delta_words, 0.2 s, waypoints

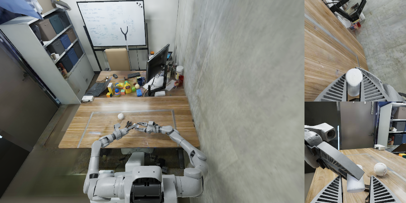R -187 1099 687, -93 21 29, 30 0 95, 56. L -205 1096 692, 71 30 64, 50 -85 -16, 26. Camera 1262, -2 73 68, 100 3 0

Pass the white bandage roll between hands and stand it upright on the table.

R right 6 up 1 away 1 open 1 L tipaway 0 close 8
